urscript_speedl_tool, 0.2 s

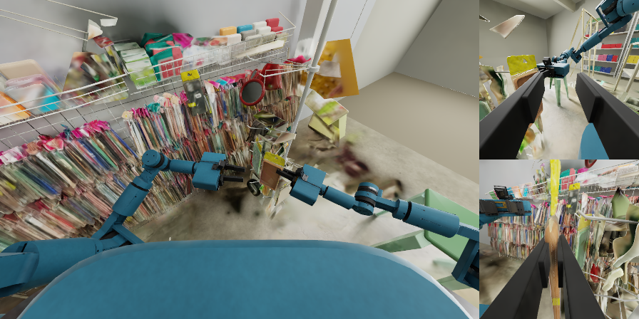R 160 528 385, -84 1 54, 54 0 84, 7. L 2 481 337, 98 -2 -17, -17 0 -98, 37. Base. Camera 1268, 0 76 65, 100 0 0

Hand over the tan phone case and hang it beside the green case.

speedl(in_tool([-0.001, 0.010, 0.001, -0.03, 0.01, -0.01]), a=5) # right
rq_move(255) # right
speedl(in_tool([0.000, 0.000, 0.000, 0.00, 0.00, 0.00]), a=5) # left
rq_move(126) # left
set_base([0.000, 0.000, 0.00])
